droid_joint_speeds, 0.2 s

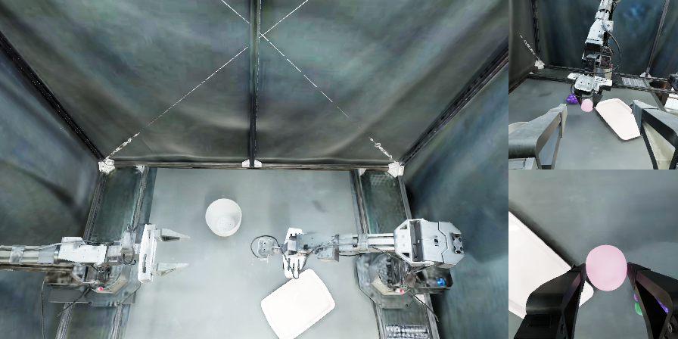R joints -8 4 30 0 51 0, 48 -131 69, 2 6 -100, 99 -13 1, 41. L joints 4 -57 74 -3 -19 -4, 22 181 284, 7 -100 2, -99 -7 13, 67. Camera -163 13 1135, 46 -2 -89, 1 -100 2

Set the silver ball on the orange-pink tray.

[0.25, -0.08, 0.07, 0.00, 0.00, -0.02, 1.00, 0.00, 0.00, 0.00, 0.00, 0.00, 0.00, 0.00]
